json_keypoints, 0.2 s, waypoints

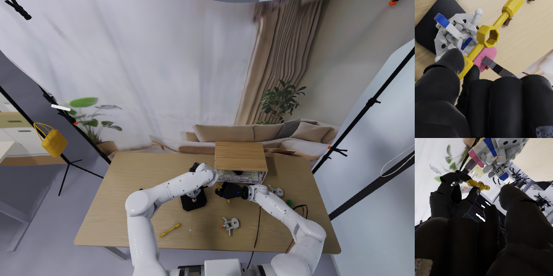R 446 -39 255, 7 79 -60, -9 -60 -80, 17, tips 4 -132 204, 13 -151 195, -20 -127 106, -7 -125 94, 13 -116 90. L 517 81 272, -25 14 -96, 95 21 -22, 13, tips -10 142 203, 6 157 195, -19 130 105, -5 128 94, 12 123 87. Camera -52 61 1270, 67 -4 -74, -5 -100 1
{"right": {"points": [438.3, -134.6, 327.0, 447.9, -28.1, 269.5, 444.7, -50.3, 239.8], "thumb": [4.5, -132.2, 204.4], "index": [12.6, -150.9, 194.9], "middle": [-20.2, -127.4, 106.3], "ring": [-6.6, -125.1, 94.3], "little": [13.5, -116.0, 89.7]}, "left": {"points": [547.1, 64.0, 387.3, 532.5, 84.5, 268.8, 500.9, 77.4, 276.1], "thumb": [-9.8, 141.7, 203.4], "index": [5.6, 156.7, 194.9], "middle": [-19.2, 129.8, 105.3], "ring": [-4.6, 128.4, 93.9], "little": [12.0, 122.6, 87.5]}}

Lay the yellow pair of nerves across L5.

{"right": {"points": [438.3, -134.4, 326.9, 448.1, -27.4, 269.9, 444.8, -50.9, 238.7], "thumb": [4.6, -132.2, 204.3], "index": [12.7, -150.6, 194.7]}, "left": {"points": [563.8, 50.7, 382.8, 542.5, 74.2, 266.5, 520.2, 68.9, 271.9], "thumb": [-10.3, 141.2, 203.6], "index": [5.2, 157.5, 195.5]}}
